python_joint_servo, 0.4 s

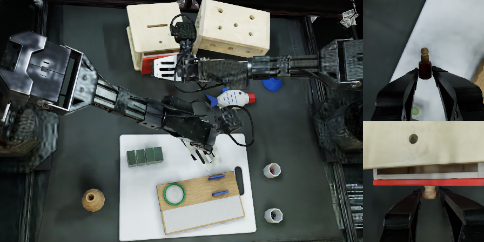R joints -10 35 -10 -35 45 96, 177 88 57, 47 31 -83, 17 -95 -26, 24. L joints -9 21 8 13 51 -46, -44 15 45, 14 -19 -97, -88 -47 -4, 17. Camera -252 200 863, 32 -18 -93, -6 -98 17
right.servo_j([-0.170, 0.608, -0.179, -0.611, 0.793, 1.673])
right.gripper.move(0.024)
left.servo_j([-0.162, 0.372, 0.131, 0.231, 0.883, -0.803])
left.gripper.move(0.017)

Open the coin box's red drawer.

right.servo_j([-0.111, 0.577, -0.130, -0.616, 0.811, 1.731])
right.gripper.move(0.012)
left.servo_j([-0.130, 0.415, 0.105, 0.239, 0.831, -0.807])
left.gripper.move(0.002)
